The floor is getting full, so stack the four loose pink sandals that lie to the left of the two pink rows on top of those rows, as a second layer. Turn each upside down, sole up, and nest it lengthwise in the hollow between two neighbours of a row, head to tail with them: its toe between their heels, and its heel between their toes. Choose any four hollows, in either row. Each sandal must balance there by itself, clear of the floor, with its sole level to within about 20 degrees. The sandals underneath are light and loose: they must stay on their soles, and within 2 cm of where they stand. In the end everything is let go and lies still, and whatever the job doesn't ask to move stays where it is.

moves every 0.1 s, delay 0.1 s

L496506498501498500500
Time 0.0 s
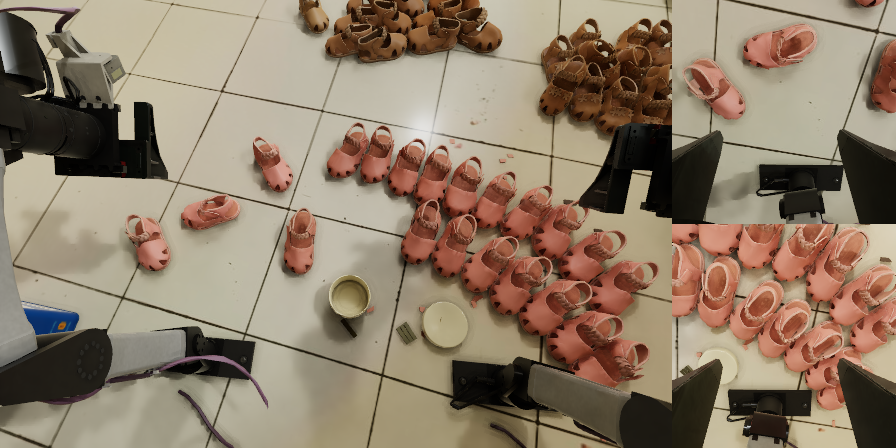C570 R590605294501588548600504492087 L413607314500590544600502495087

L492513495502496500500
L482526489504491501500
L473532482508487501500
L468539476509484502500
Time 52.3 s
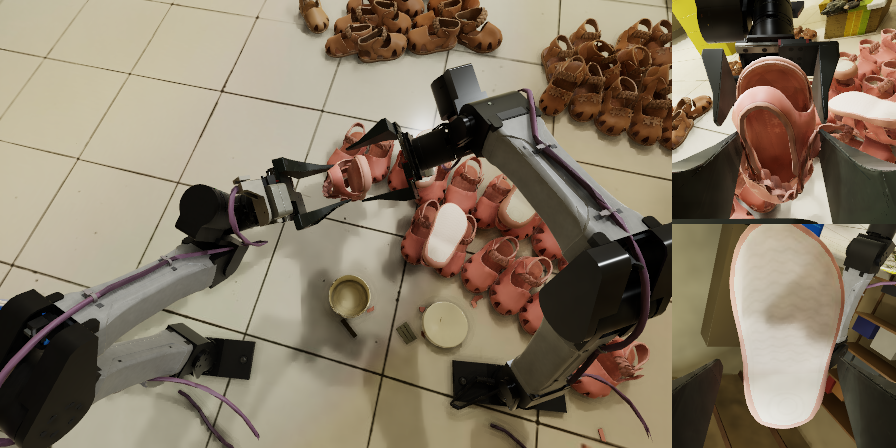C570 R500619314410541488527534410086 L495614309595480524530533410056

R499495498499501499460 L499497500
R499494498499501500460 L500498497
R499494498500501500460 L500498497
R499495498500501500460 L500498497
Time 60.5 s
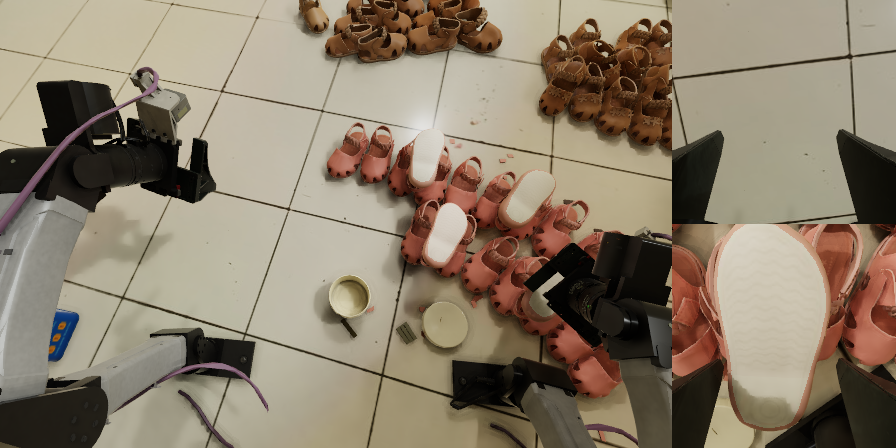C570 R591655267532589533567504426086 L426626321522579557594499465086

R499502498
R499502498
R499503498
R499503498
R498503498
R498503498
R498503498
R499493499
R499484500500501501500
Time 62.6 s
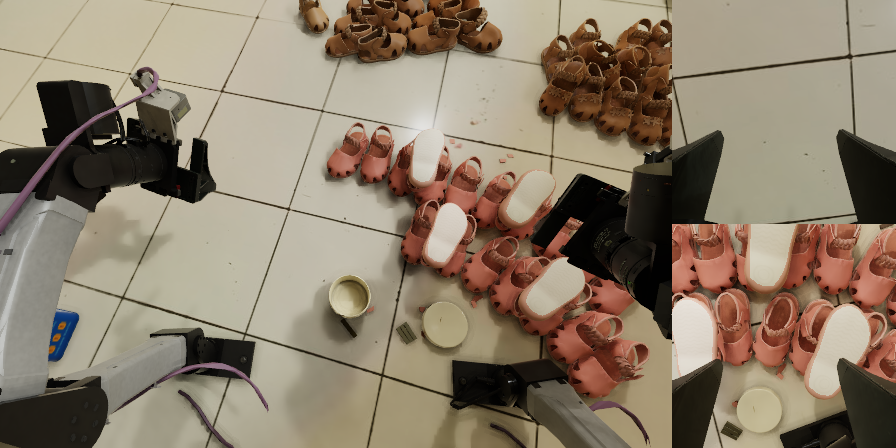C570 R578614287526572564590506457086 L426626321522579557594499465086

R495478510506493495500
R497485505504496497500
R498488503503497499500
R498489503503498499500
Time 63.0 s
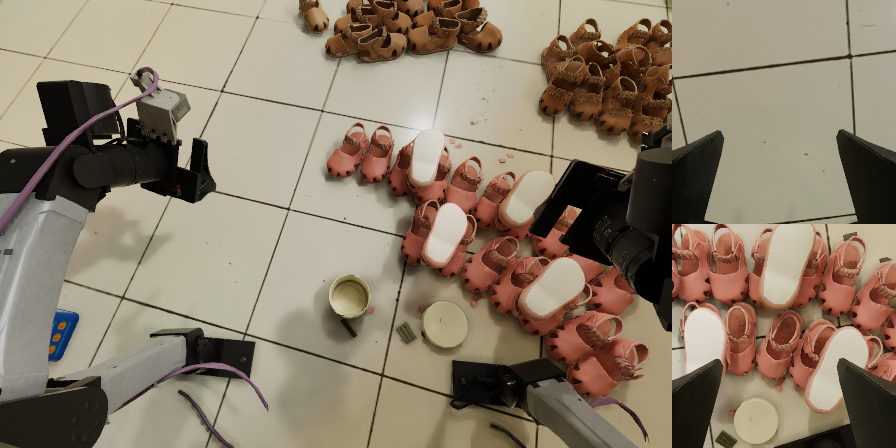C570 R577610290526568568593502463086 L426626321522579557594499465086

R497489503503498500500
R497489502503499500500
R497489502503499500500
R497489502503499501500
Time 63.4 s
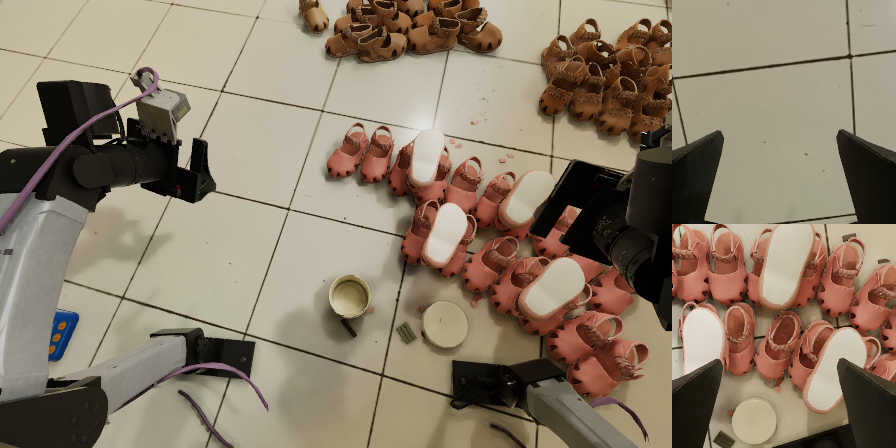C570 R577610290526568569593501463086 L426626321522579557594499465086

R497489502503499501500
R497489502503499501500
R497490502503499501500
R497490502503499501500
R497490502503499501500
R497490502503499501500
R497490502503499501500
R497492501
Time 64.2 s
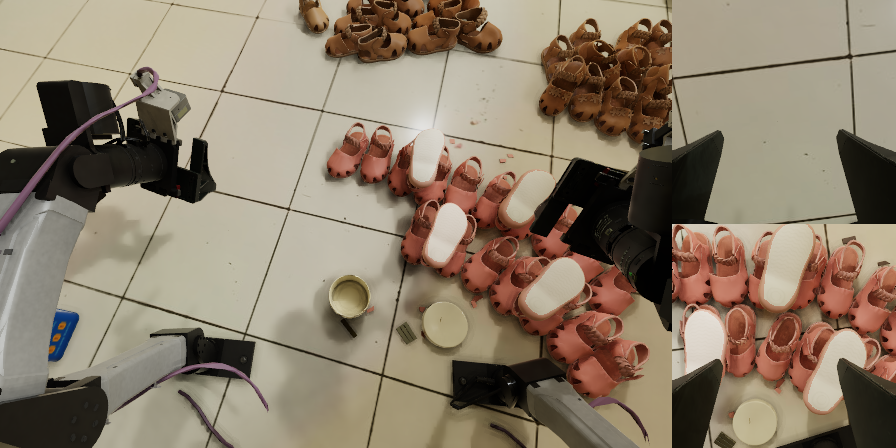C570 R577609290526567569593502463086 L426626321522579557594499465086

R498496501
hold
hold
hold
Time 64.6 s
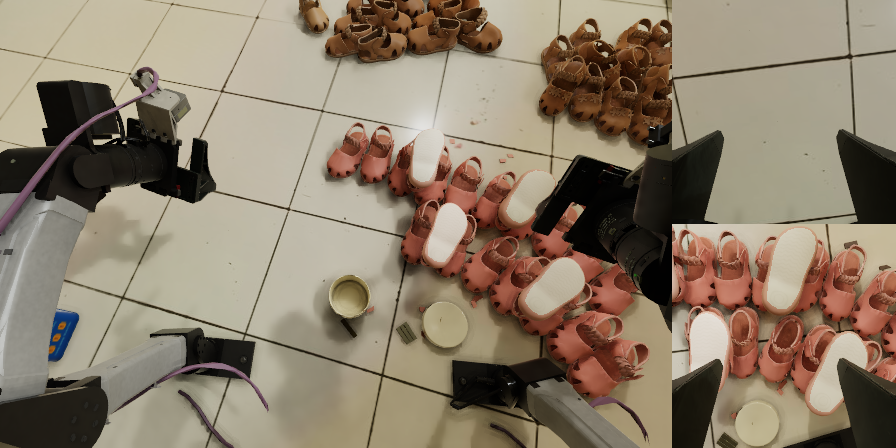C570 R576607290526566570593503464086 L426626321522579557594499465086

hold
hold
hold
hold
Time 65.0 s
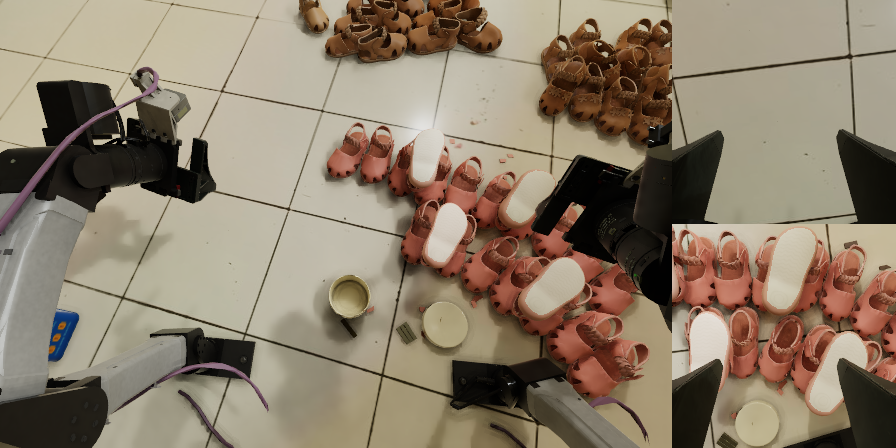C570 R576607290526566570593503464086 L426626321522579557594499465086

hold
hold
hold
hold
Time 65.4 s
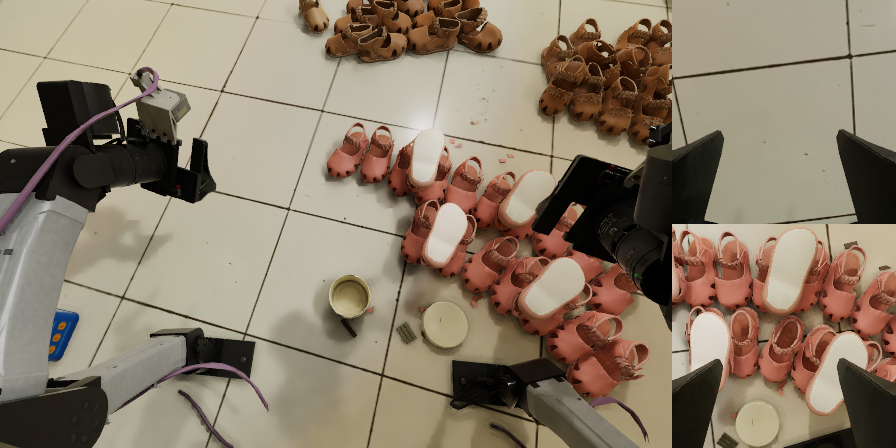C570 R576607291525566571593503464086 L426626321522579557594499465086

hold
hold
hold
hold
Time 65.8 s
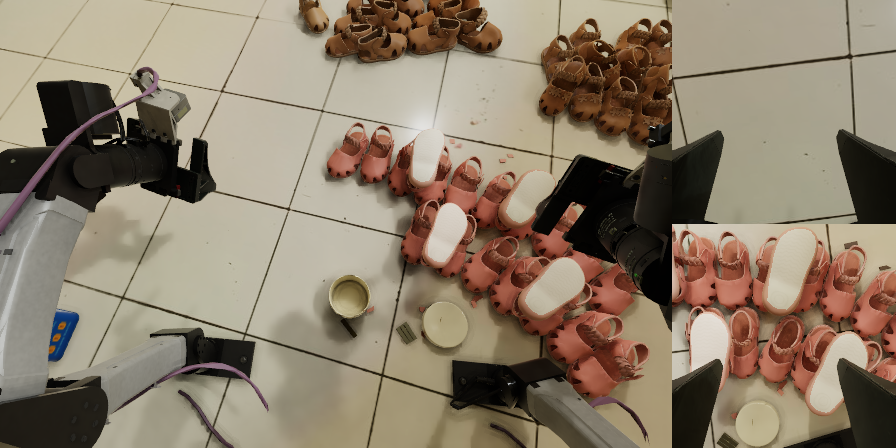C570 R576607291525566571593503464086 L426626321522579557594499465086

done
